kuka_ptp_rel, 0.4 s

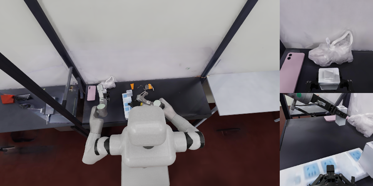R joints 20 18 -48 -79 16 3 35, 398 110 42, 24 93 -30, 97 -24 2, 0. L joints 7 29 3 -111 -41 38 24, 504 320 84, 86 9 -49, 10 -99 0, 41. Camera -134 46 1248, 47 -3 -88, -6 -100 0

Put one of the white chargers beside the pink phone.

R: PTP_REL {A1 0.02, A2 -0.08, A3 -0.03, A4 0.12, A5 -0.04, A6 -0.16, A7 0.00}
L: PTP_REL {A1 -1.20, A2 3.69, A3 -1.78, A4 7.59, A5 -0.40, A6 -4.09, A7 -6.54}
L: GRIP(0.0)
